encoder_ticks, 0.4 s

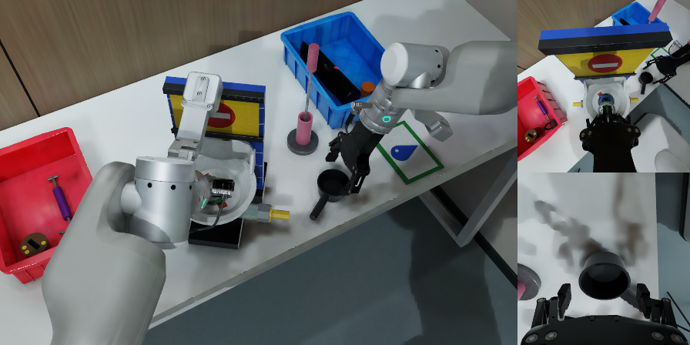R joints 87 20 -118 -48 -127 -25 -49, 553 -125 57, 7 30 -95, -97 23 0, 68. L joints -65 41 68 -88 -80 52 12, 567 118 174, 50 -35 -79, -57 -82 0, 4. Camera 151 252 830, 50 -26 -83, -46 -89 0
3034,2277,709,1498,600,1766,1496,68,1310,2514,2824,1052,1133,2645,2180,4

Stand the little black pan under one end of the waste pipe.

3031,2277,708,1502,600,1768,1495,68,1308,2511,2823,1052,1132,2646,2183,0
